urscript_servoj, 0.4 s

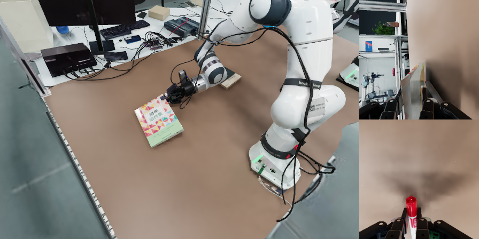R joints 20 19 -27 -147 -66 160 -42, 424 -632 16, 8 -46 -88, 98 18 0, 15. L joints -16 36 10 -129 91 112 -74, 523 711 68, 25 93 -27, -7 -26 -96, 29. Camera -56 1151 773, 46 -46 -76, -63 -77 8
servoj([0.3526, 0.3267, -0.4726, -2.5671, -1.1557, 2.7870, -0.7303]) # right
rq_move(211) # right
servoj([-0.2823, 0.6278, 0.1681, -2.2444, 1.5965, 1.9581, -1.2844]) # left
rq_move(169) # left

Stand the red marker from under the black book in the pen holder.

servoj([0.3511, 0.3264, -0.4722, -2.5671, -1.1557, 2.7870, -0.7319]) # right
rq_move(255) # right
servoj([-0.2845, 0.6300, 0.1680, -2.2407, 1.5955, 1.9463, -1.2794]) # left
rq_move(255) # left
